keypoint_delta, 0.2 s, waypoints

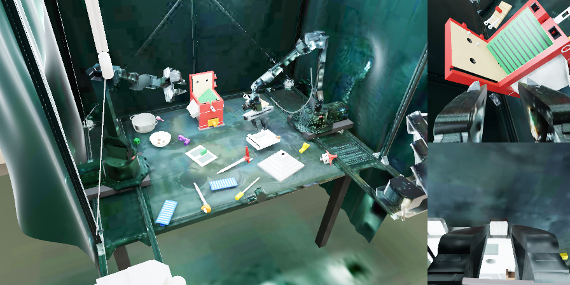R 235 886 1223, 19 94 -28, 87 -3 50, 20. L -143 727 1342, 76 43 49, 11 66 -75, 35. Camera 936, 0 62 78, 100 0 0

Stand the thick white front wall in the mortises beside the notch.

R477478505510488481478489456 L500500500500503497500497503
